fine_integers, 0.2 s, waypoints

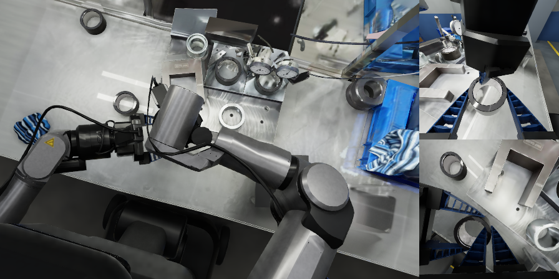R 325 -13 128, 12 12 -99, 70 -71 0, 9. L 300 12 122, 40 -85 -34, -91 -42 0, 74. Camera 225 -126 881, 13 4 -99, 28 -96 0
32466,-1313,12823,-28363,-11652,-2379,920,30026,1159,12216,18220,-11632,12797,7362

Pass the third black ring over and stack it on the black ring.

32474,-1297,12815,-28356,-11672,-2395,0,30027,1155,12216,18220,-11632,12812,3234
